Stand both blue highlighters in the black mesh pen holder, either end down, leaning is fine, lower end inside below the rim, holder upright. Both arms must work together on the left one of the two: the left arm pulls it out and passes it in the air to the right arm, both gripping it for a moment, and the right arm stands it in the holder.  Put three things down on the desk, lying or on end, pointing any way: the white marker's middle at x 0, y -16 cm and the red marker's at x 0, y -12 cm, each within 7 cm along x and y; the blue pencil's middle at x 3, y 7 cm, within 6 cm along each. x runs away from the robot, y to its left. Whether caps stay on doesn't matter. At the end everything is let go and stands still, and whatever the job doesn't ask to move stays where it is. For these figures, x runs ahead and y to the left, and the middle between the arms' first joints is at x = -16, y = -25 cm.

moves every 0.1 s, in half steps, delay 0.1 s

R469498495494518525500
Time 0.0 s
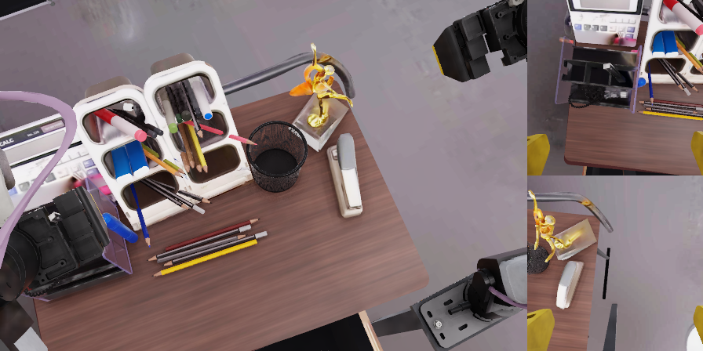C570 R563627337478588542589501546095 L440627276480588542590499545094

R439498488489536552500
R401500472479552579500
R379496458474560595500
R369488456473564604500
R367482462473568607500
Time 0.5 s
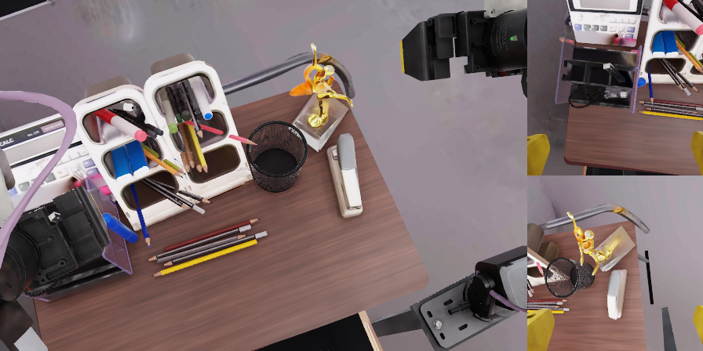C570 R550630331460582540591533523095 L440627276480588542590499545094

R360486471471564603492
R351490482471560600492
R342508503467548582480
R335522518466540567484
R335524532468532556475
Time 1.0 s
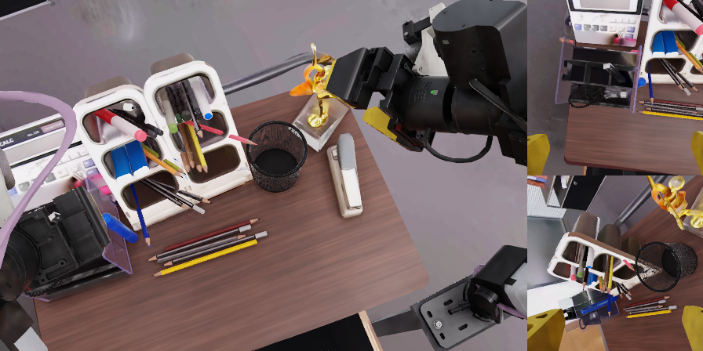C570 R522637321434564539565575487076 L440627276480588542590499545094

R337530532470524547483
R355518535482516541483
R368506534492508534491
R400516531499506522495
R424526529500504510500
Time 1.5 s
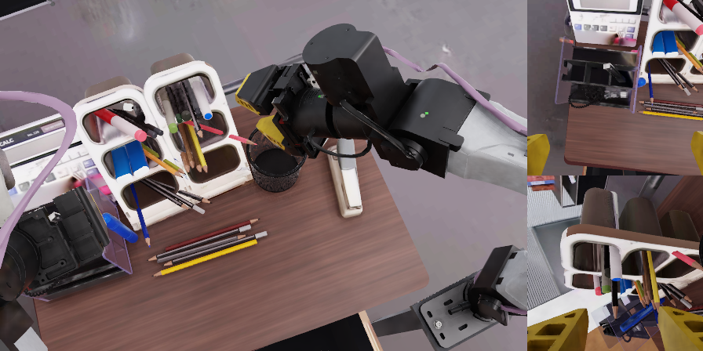C570 R493650324427559534550580467047 L440627276480588542590499545094

R452516524502504507500
R469504519504504505500
R481488513505502506500
R486480509505502506500
R487482508505502506500
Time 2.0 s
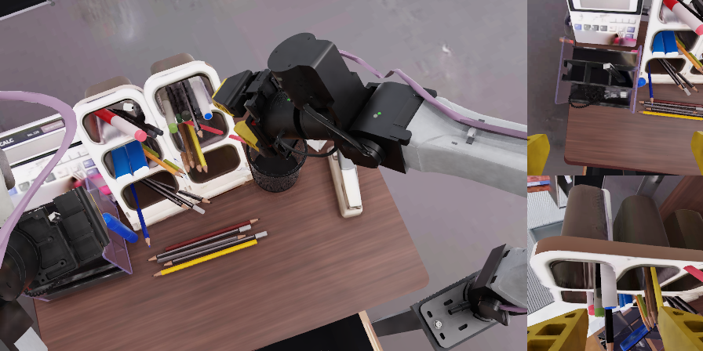C570 R487657327427560533549579464047 L440627276480588542590499545094

R487484508504502505500
R488484506504500505500
R488486506
R491486506
R493490502
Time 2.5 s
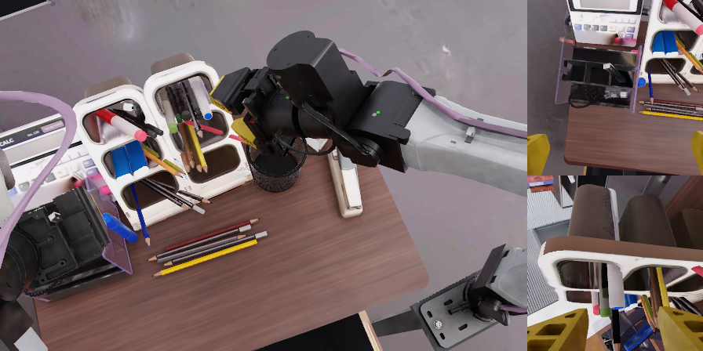C570 R486656327426559534548580465047 L440627276480588542590499545094

R496494502
hold
hold
hold
hold
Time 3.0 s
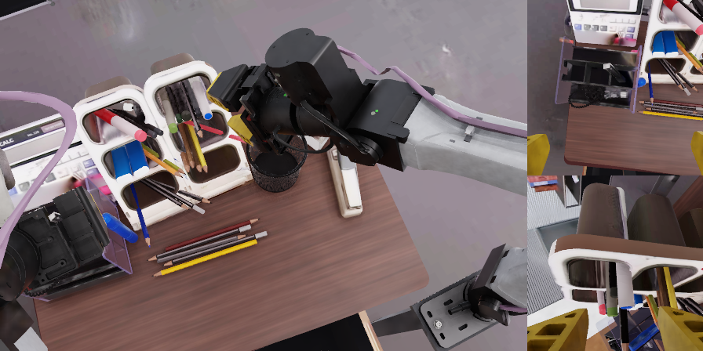C570 R485655328426557534547581466047 L440627276480588542590499545094

R492504504502502501500
R482506507503502502500
R474512508504502505500
R471512509504500505500
R472512511504500508500
R473512513502500507500
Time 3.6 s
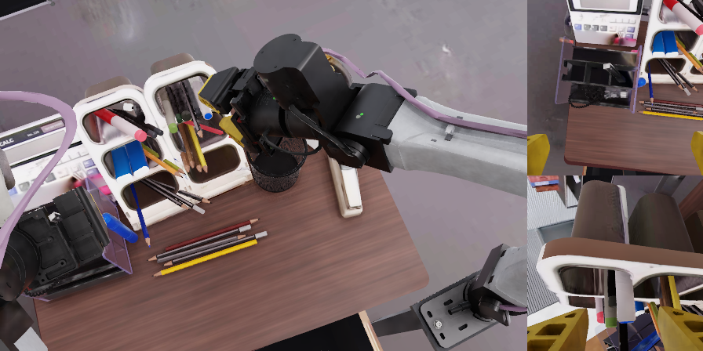C570 R482658329425556535546582467047 L440627276480588542590499545094

R480512510
R485514507
R492506501
R496502499
R500504497
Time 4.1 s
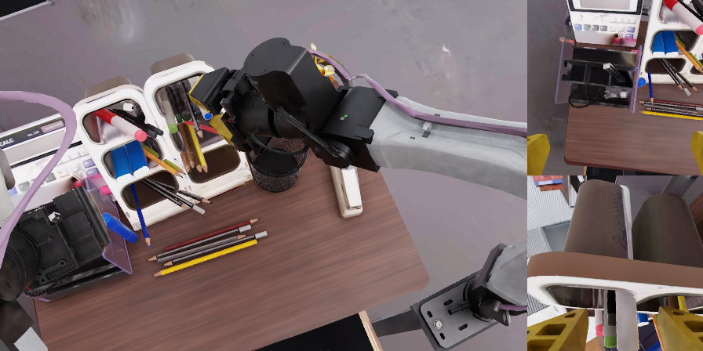C570 R478660331424554536544584468047 L440627276480588542590499545094

R501506498
R501508498
R502508497
R502510497
R504510498
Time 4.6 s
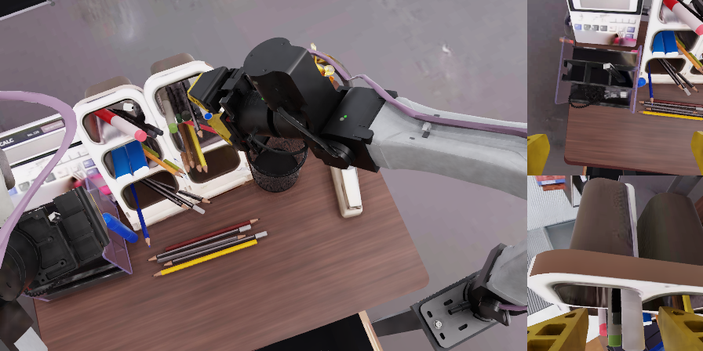C570 R478659331423553536544584468047 L440627276480588542590499545094

R504510498
R504510498
R504510498
R503506500
R503504500
hold
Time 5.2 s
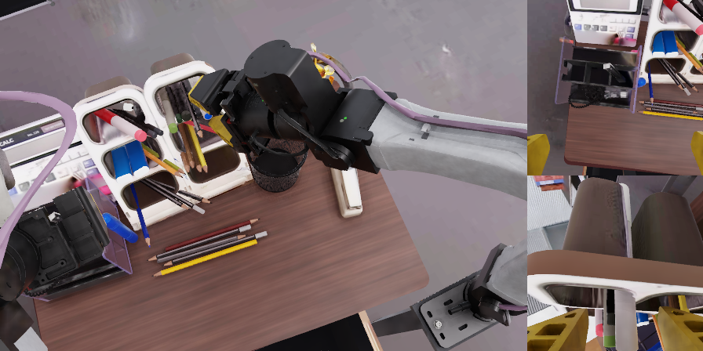C570 R478660330424554536544584468047 L440627276480588542590499545094

R500502500500500497460
R500500500500500497460
R500500500500500497474
R500500500500500497488
R500500500500500497488
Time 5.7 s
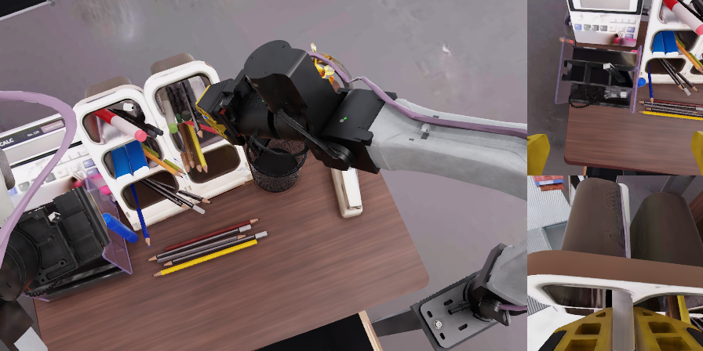C570 R478661330424554536544584467012 L440627276480588542590499545094

R500500500500500497488
hold
hold
hold
hold
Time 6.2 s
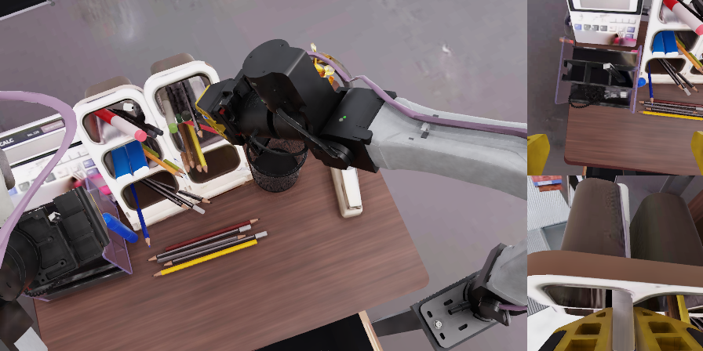C570 R478661330424555536545583467012 L440627276480588542590499545094

hold
R506492495
R516484489498502499490
R522470474
R530456460497504498490
R534442441
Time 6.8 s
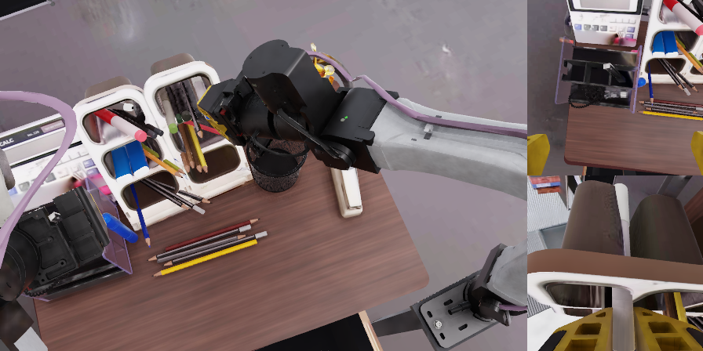C570 R479660329426556536546582467012 L440627276480588542590499545094

R535434432497504500490
R540430425500506503490
R541430424502508504490
R547442416506500499490
R553458408508492493490
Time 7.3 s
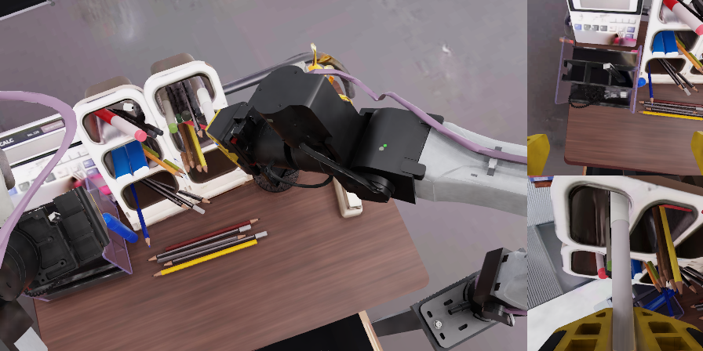C570 R484648314426558536548581468012 L440627276480588542590499545094

R575502394521462478490
R593538380533432465490
R598562391547416460490
R586562400555406466490
R560556418565404483490
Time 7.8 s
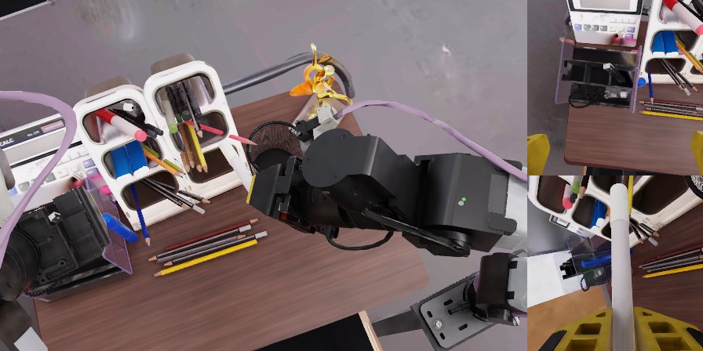C570 R498650293428565522567574499012 L440627276480588542590499545094

R541552428570402497490
R524552443572404506490
R510546456574404515490
R504546461575404520490
R503546462575402523490
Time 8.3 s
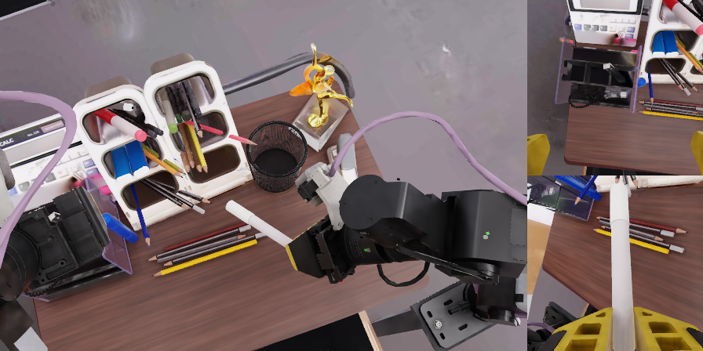C570 R509667281428569505556554562012 L440627276480588542590499545094

R502552464575402523490
R502558467573404522490
R499556464573406522490
R498556466573408522490
R496556472556426522490
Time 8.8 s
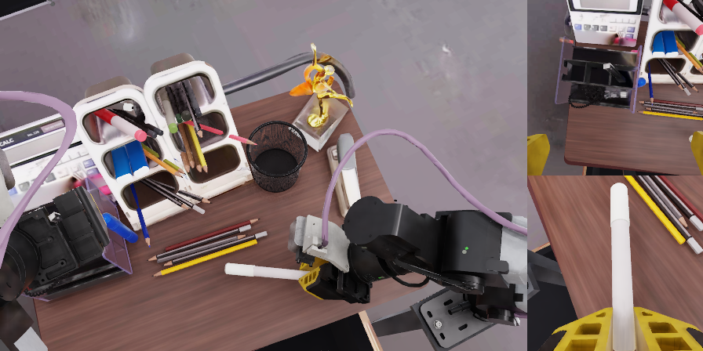C570 R513684274430570491508521597012 L440627276480588542590499545094

R495558479540446520490
R490544483523466519490
R484526488511478518490
R479504492504486518490
R493510490498490509490
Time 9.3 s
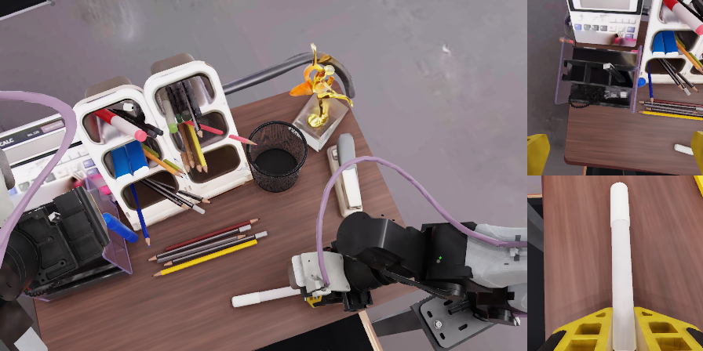C570 R514697272432572486481501598012 L440627276480588542590499545094

R501506488498494506490
R506504489496496505490
R508504489495496504490
R508504489496496502490
R508504489496496502490
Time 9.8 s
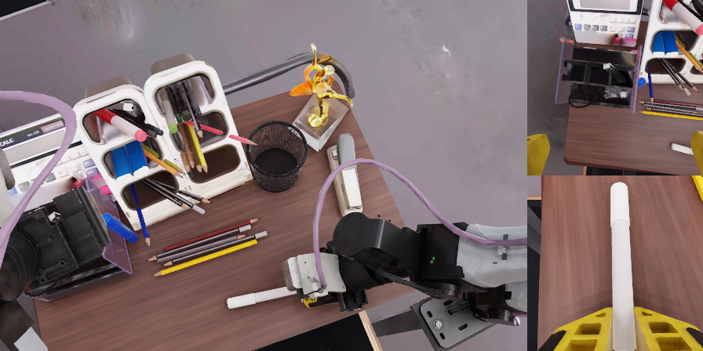C570 R513698272430570486480499598012 L440627276480588542590499545094

R508504489496496502490
R508502489496496502490
R506502492
R505500494
R504500495
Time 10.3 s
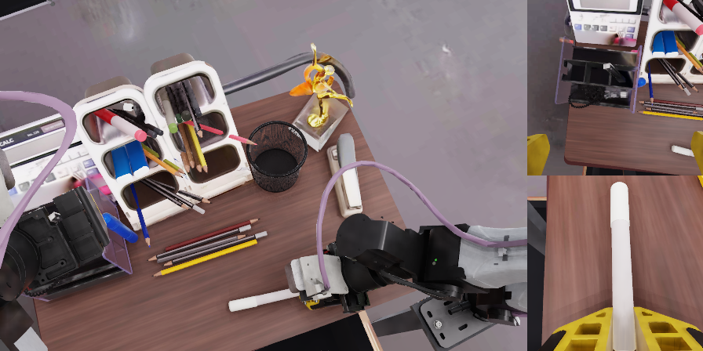C570 R513698271430569484478500598012 L440627276480588542590499545094

hold
hold
hold
hold
R493490502500500500509
R486478505500500503500
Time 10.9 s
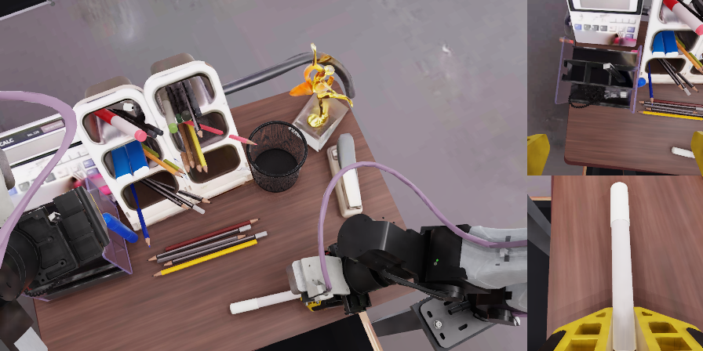C570 R514698270430569483478501597012 L440627276480588542590499545094

R490482503500500500520
R493486502500500497520
R498478503498502496515
R500466503498504496500
R480424517491524506500
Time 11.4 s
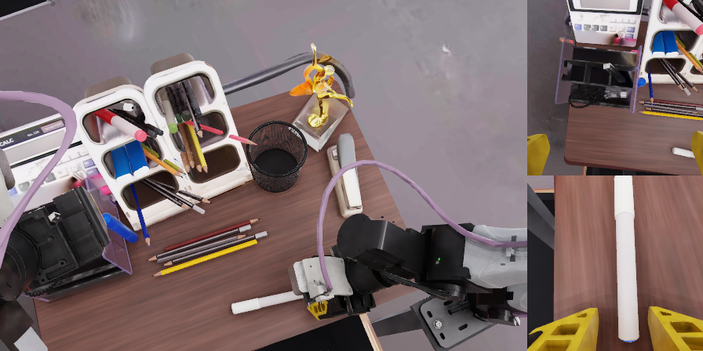C570 R516698270433572482478503597034 L440627276480588542590499545094

R460394530486542512500
R425384541465572527500
R400390548449594539500
R398422547437604538500
R398432547436608540500
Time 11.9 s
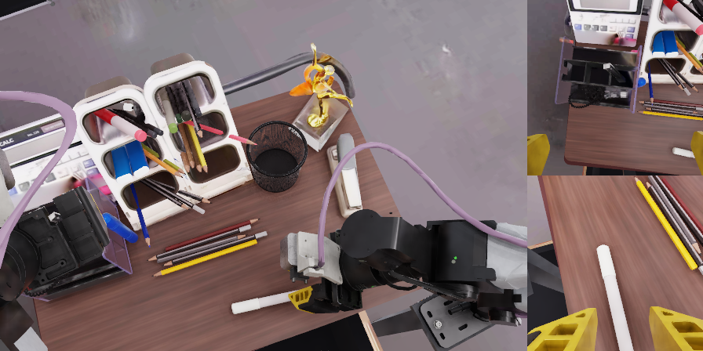C570 R507684273423564493506517598035 L440627276480588542590499545094

R400428548438608541500
R402424549438608544500
R409434550440610541500
R418448547442610535500
R424454543443610533500
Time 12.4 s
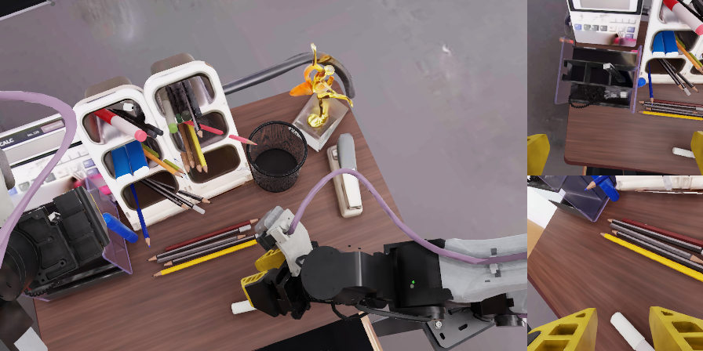C570 R493680276421558518553551568035 L440627276480588542590499545094

R431458543445608531500
R435460541447608531500
R439466539447606528500
R424470543451596529500
R412476552457588528500
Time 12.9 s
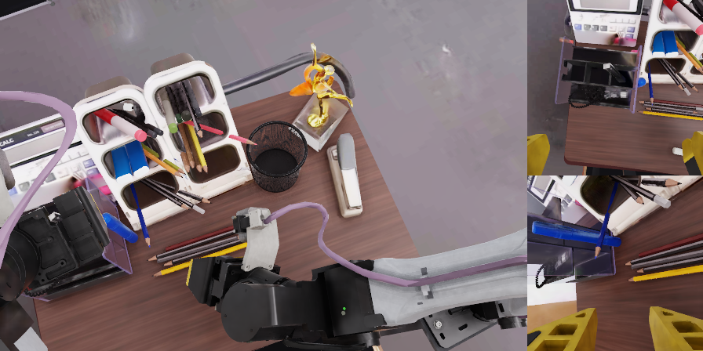C570 R477674278431558542567573509035 L440627276480588542590499545094

R416502553476556519500
R427526548491526513500
R462540544500514503500
R475534531503508500500
R477510518505504504500
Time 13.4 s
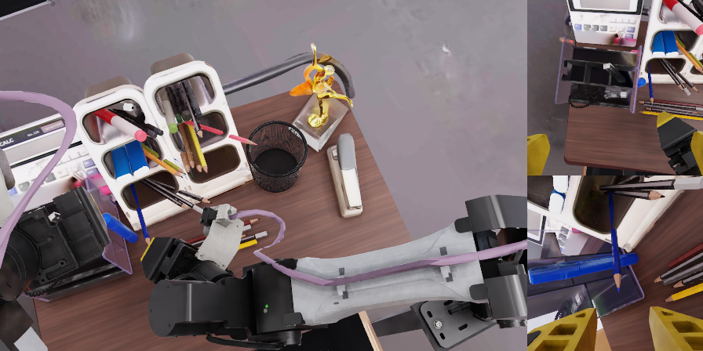C570 R465679283439561550563576483035 L440627276480588542590499545094

R478492513505504506500
R479486515504504508500
R481486516504504508500
R481488516504504508500
R483488517505506506500
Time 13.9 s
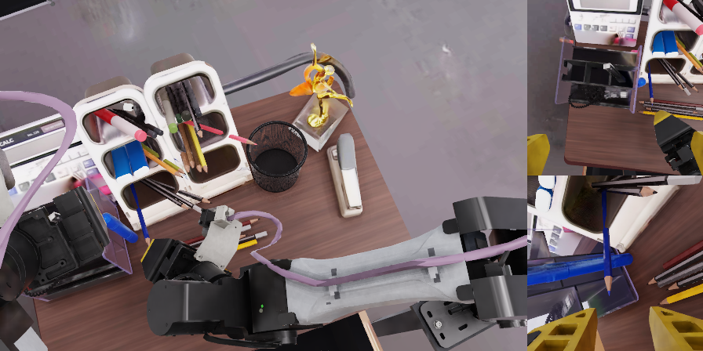C570 R464680283439562549563576483035 L440627276480588542590499545094

R485490517505506506500
R491492513505506504500
R497494510504504501500
R501496508
R502498504
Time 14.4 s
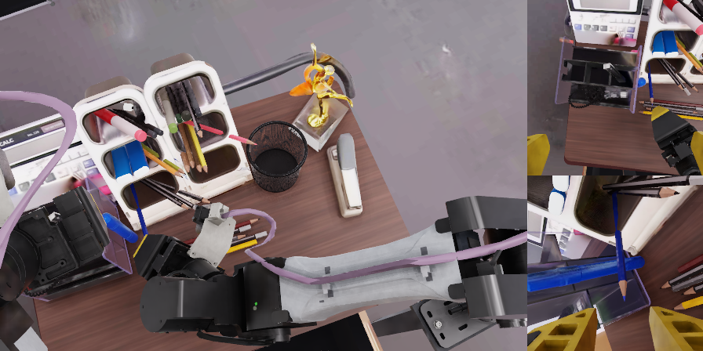C570 R462679284438559551561578483035 L440627276480588542590499545094

R503502502
hold
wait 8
R493504502500500503500
R485506507500498507500
R478512513500498507500
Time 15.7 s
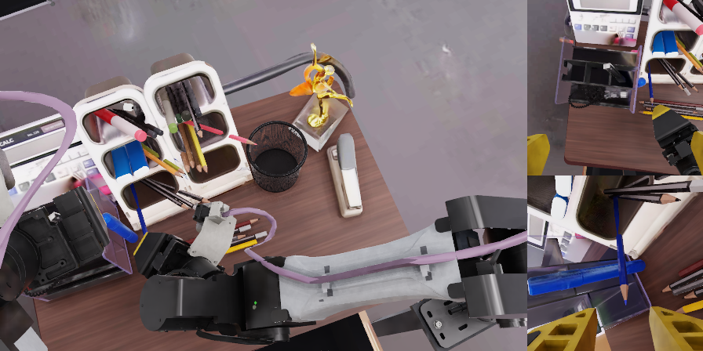C570 R462679285438559552561578484035 L440627276480588542590499545094

R474514518498498509500
R473516517497498510500
R471514513498496513500
R470510510498496513500
R470510510498496513500
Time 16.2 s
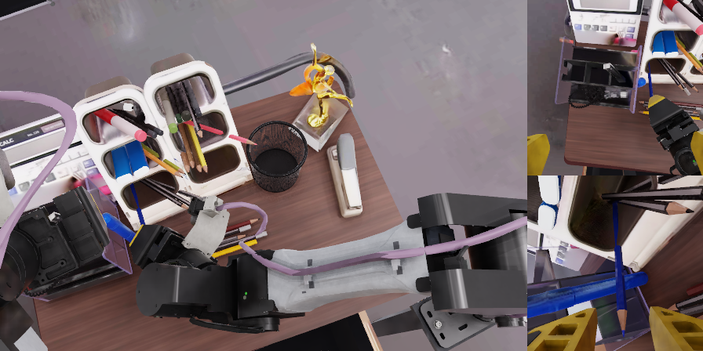C570 R458683289437557553558579484035 L440627276480588542590499545094

R478512509497498510500
R482512507497498508500
R486504502497498508500
R488500499497496508500
R490496497496496505500
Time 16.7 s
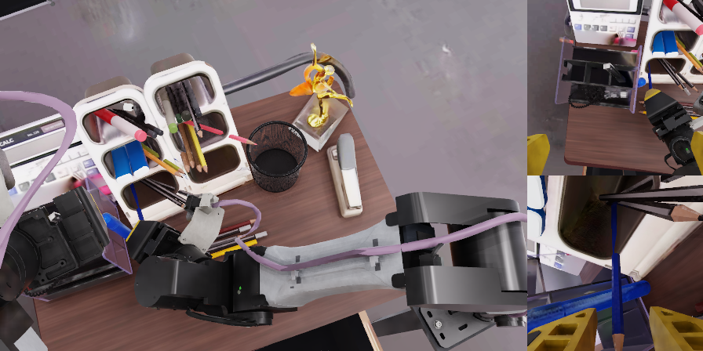C570 R456686291436555554556581483035 L440627276480588542590499545094

R492496497496496505500
R494498498
R494498498
R495498496
R497500498
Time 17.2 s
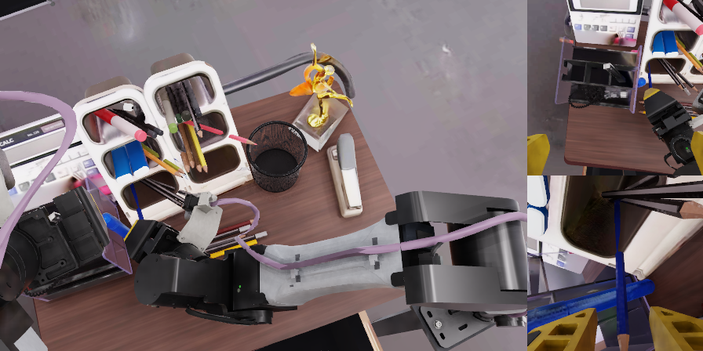C570 R455686291435555552555582483035 L440627276480588542590499545094

hold
hold
hold
R503504500
R503504500
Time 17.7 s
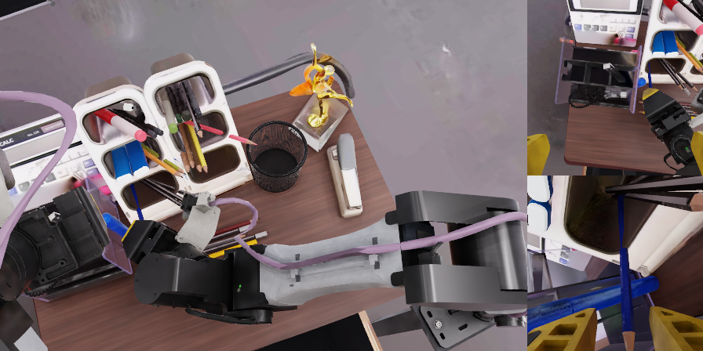C570 R455685291434554551554582483035 L440627276480588542590499545094

R504504501
R503504500
R503504500
hold
R502502501501500498465
R502502501501500498465
R502502501501500498486
R502502501500500500495
R502502501500500500495
